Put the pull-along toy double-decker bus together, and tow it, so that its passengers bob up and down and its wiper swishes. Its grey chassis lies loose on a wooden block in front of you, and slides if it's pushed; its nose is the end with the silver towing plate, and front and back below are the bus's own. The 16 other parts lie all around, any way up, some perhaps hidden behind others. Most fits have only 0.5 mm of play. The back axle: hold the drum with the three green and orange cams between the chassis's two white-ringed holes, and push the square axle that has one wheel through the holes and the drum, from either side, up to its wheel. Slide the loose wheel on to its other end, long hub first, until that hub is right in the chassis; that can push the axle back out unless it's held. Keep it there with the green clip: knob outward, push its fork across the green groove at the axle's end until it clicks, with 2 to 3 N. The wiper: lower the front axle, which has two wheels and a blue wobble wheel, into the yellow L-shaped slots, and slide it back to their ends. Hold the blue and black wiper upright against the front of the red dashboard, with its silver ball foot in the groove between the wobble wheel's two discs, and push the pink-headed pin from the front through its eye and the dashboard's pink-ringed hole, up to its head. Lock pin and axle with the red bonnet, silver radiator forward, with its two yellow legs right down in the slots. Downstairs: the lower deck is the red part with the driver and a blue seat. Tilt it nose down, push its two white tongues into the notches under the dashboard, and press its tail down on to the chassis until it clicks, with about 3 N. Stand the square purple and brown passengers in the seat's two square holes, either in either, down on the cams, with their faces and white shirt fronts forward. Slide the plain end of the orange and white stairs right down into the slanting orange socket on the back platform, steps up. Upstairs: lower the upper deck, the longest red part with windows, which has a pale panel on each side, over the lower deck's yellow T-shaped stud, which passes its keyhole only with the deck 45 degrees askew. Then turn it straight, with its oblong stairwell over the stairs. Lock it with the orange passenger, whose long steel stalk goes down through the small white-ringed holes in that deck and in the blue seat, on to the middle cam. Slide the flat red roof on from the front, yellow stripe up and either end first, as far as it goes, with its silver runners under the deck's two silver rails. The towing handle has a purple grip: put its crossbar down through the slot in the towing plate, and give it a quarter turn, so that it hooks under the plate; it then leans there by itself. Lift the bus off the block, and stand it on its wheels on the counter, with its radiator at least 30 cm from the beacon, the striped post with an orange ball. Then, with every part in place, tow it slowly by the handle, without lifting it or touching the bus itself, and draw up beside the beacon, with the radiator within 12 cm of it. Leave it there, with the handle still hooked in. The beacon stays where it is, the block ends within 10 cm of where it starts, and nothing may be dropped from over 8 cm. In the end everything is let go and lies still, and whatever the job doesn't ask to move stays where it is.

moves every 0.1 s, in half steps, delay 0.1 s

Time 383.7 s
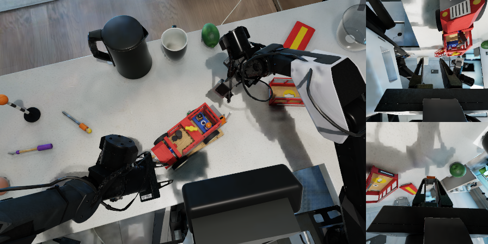C574 R544676344505589545429472564019 L492660262566573517476499597035

R468424484503528527490
R468428480501528526490
R470434478499526526490
R473442477499526526490
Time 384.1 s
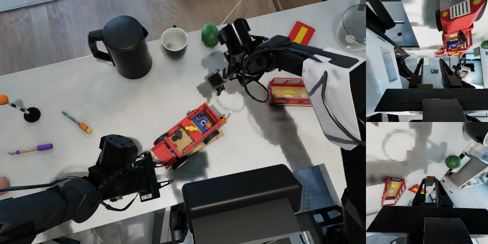C574 R539666341500590543451462579019 L492660262566573517476499597035

R473448477499528524490
R473454475497528524490
R473460475497528524490
R475468475497528524490
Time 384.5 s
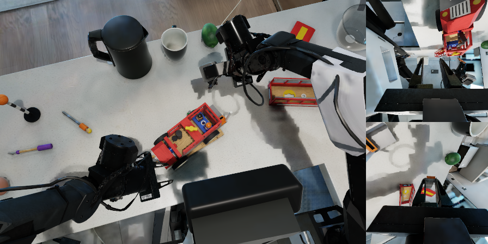C574 R536660336495591541477459588019 L492660262566573517476499597035

R475474475495526524490
R475480475495526524490
R475482477497528524490
R473482477497528524490
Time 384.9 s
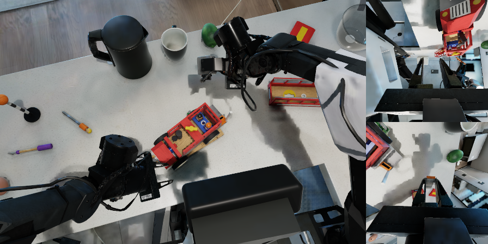C574 R532659332490592539504461592019 L492660262566573517476499597035

R473484475495528524490
R475488475495528524490
R475492477495528524490
R475496477495528524490
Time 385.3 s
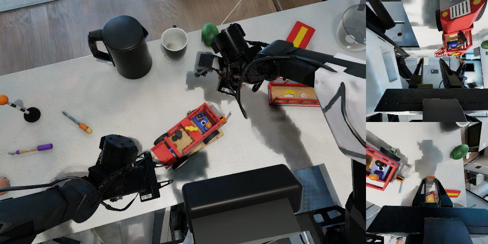C574 R529659328485592537531468590019 L492660262566573517476499597035

R473498475495528524490
R475498473493528523490
R477498471491528523490
R484490482496514514490
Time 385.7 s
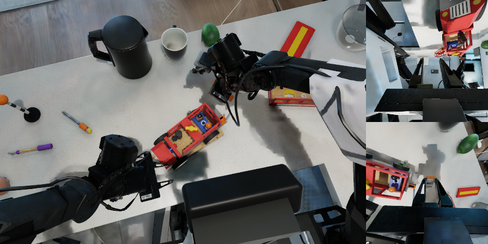C574 R525663324480591536556480581019 L492660262566573517476499597035

R484490484497512512490
R482490484496516516490
R484492482496516516490
R490488487499508510490
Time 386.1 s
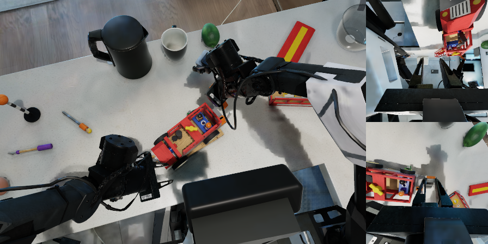C574 R523664321478591535567489573019 L492660262566573517476499597035

R487486488499506508490
R486486486497510512490
R484490484496512514490
R486490484497514512490
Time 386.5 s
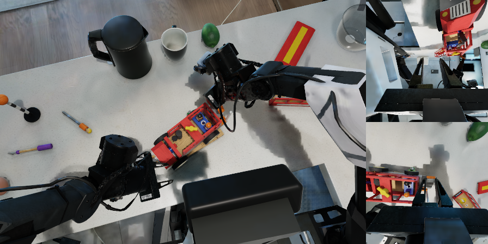C574 R522665319476591534574495567019 L492660262566573517476499597035

R489488489499508508490
R491484493
R492482497
R492482499
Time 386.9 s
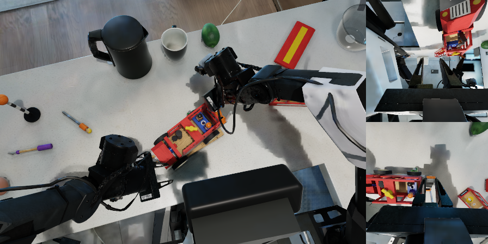C574 R521666317475591533578498563019 L492660262566573517476499597035

R492482499
R492482497
R494484499
R496492500
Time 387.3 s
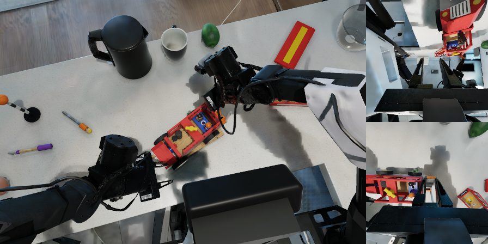C574 R520664317473590534577499563019 L492660262566573517476499597035

hold
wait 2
R506506497
R513514495
R510512497
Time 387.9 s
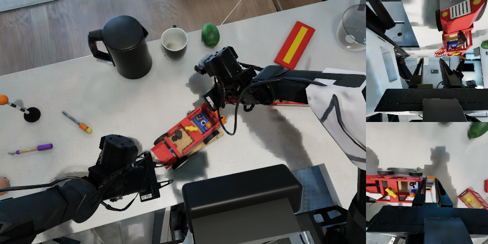C574 R520665316473590534577499563019 L492660262566573517476499597035

R510510497
R510510499
R510512497
R508506501
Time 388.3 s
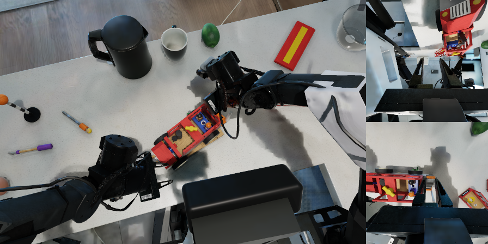C574 R522667315473590534577499564019 L492660262566573517476499597035

R504502502
R504502502
R504502500
R506504501
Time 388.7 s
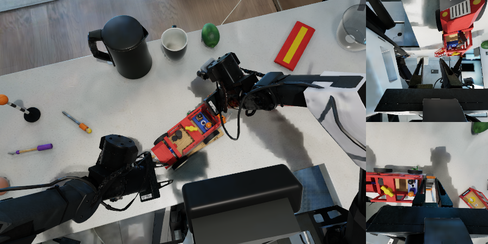C574 R522667315473590534577499564019 L492660262566573517476499597035

R506506501
R506508499
R507512495
R507510495
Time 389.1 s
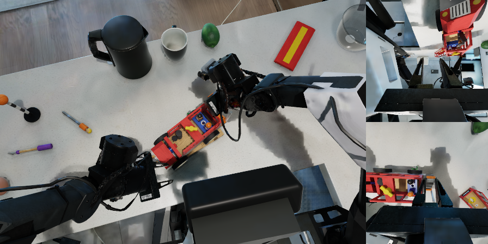C574 R522668315473590535577499563019 L492660262566573517476499597035

R506508497
R504506498
R504506498
R504506498
R504506498
R504504500
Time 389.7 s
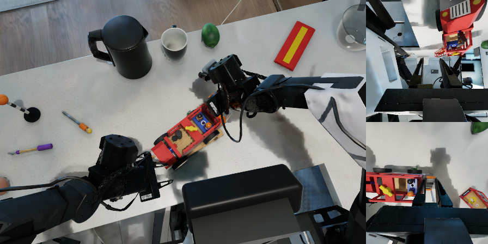C574 R523668314473590535577499563019 L492660262566573517476499597035

hold
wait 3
R496502500500498498490
R492506497
R490506497
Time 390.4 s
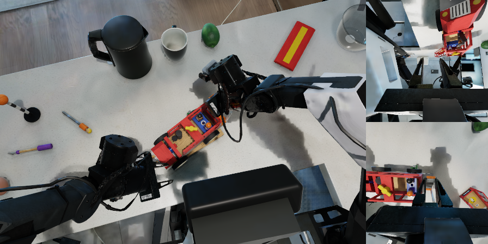C574 R523669314473590534577499564019 L492660262566573517476499597035

R490504501
R490496499
R492492497
R495490493
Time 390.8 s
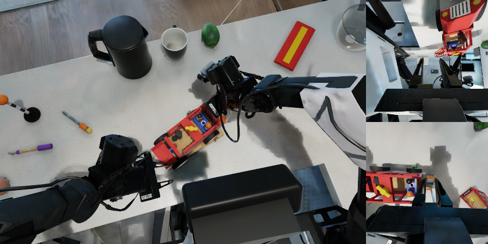C574 R523670314474591533577498564019 L492660262566573517476499597035

R495490493
R498492496
R504492498
R506492501
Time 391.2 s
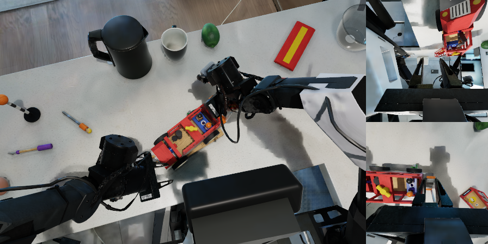C574 R523670314474590534577498564019 L492660262566573517476499597035

R506492503
R503496506
R501498508
R499500508
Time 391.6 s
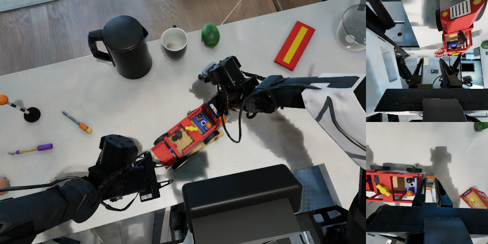C574 R523670314473590533576499564019 L492660262566573517476499597035

R499500508
R495500507
R492500503
R494498497
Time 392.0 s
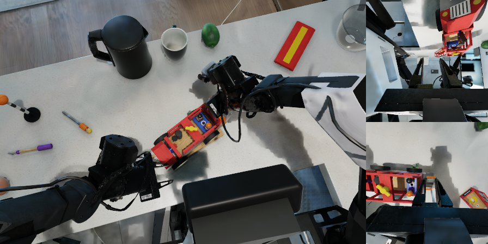C574 R523670314473591533576499565019 L492660262566573517476499597035

R501498494
R500496496
R500496498
hold
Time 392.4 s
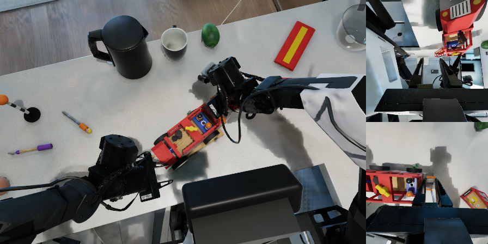C574 R523670314473590533577499564019 L492660262566573517476499597035

hold
hold
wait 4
R504500498502502502490
R508504499504504502490
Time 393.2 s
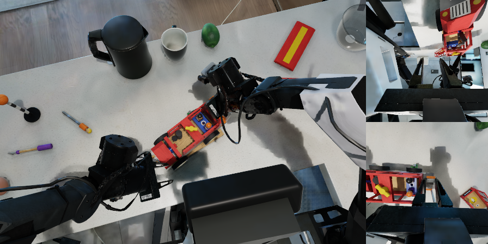C574 R523670314474590534577498564019 L492660262566573517476499597035

R511508495
R511512495502502502490
R506508497
R504506498
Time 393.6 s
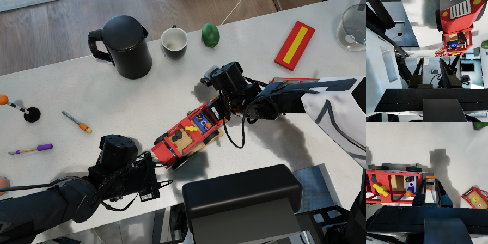C574 R524671313472589536578499563019 L492660262566573517476499597035

R504504500
R504504500
R504506500
R504504500
R502502500
hold
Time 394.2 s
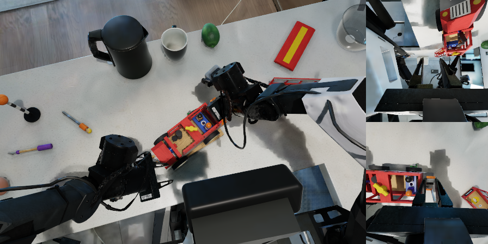C574 R524671313472589537578499563019 L492660262566573517476499597035

hold
R502506498498498498514
R502510496498498498507
R502510496
R496506498
R501470488
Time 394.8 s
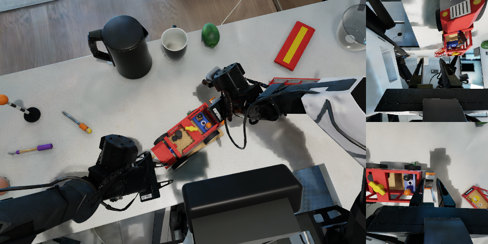C574 R525672312473590535578499563026 L492660262566573517476499597035

R509436479
R529424491500488504511
R541428511497476506511
R563454528494474503522
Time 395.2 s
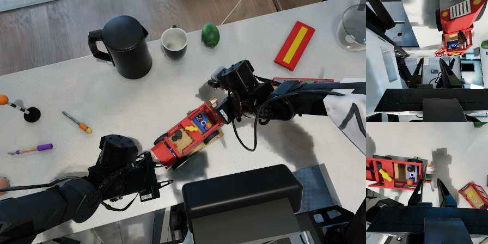C574 R529664309471591531573500569033 L492660262566573517476499597035

R566470536492472503517
R568482538490472501525
R568486540490472499517
R568488540492472501527
